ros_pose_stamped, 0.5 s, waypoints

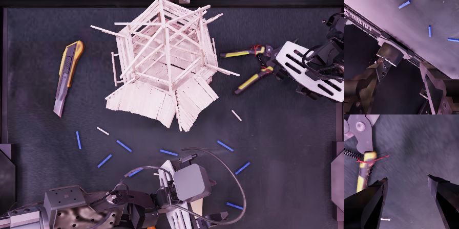R 230 -269 57, 0 0 -100, -57 -82 0, 43. L -11 -88 130, -4 -86 -51, 81 27 -52, 57. Camera 146 -8 698, 2 1 -100, -1 -100 -1
right_pose: {position: {x: 0.2305, y: -0.2689, z: 0.0570}, orientation: {x: -0.954, y: 0.298, z: 0.003, w: 0.001}}
right_gripper: {position: 0.0427}
left_pose: {position: {x: -0.0111, y: -0.0885, z: 0.1304}, orientation: {x: 0.409, y: 0.768, z: -0.447, w: 0.209}}
left_gripper: {position: 0.0567}

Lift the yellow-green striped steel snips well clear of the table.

right_pose: {position: {x: 0.2460, y: -0.2052, z: 0.0345}, orientation: {x: -0.890, y: 0.456, z: 0.003, w: 0.001}}
right_gripper: {position: 0.0422}
left_pose: {position: {x: -0.0111, y: -0.0886, z: 0.1305}, orientation: {x: 0.409, y: 0.768, z: -0.447, w: 0.209}}
